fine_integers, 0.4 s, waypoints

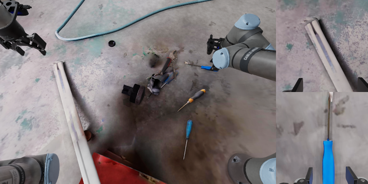R 555 -447 40, 0 0 -100, 97 -25 0, 57. L 470 431 260, 1 0 -100, 0 -100 0, 88. Camera 76 0 768, 39 -1 -92, -1 -100 1
55457,-44718,3955,24852,19178,-17,5727,47008,43056,26008,-31409,40,-82,8752

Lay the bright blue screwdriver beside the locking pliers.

55478,-44836,1666,24978,19014,-16,5699,47022,43062,26019,-31406,31,-88,8716
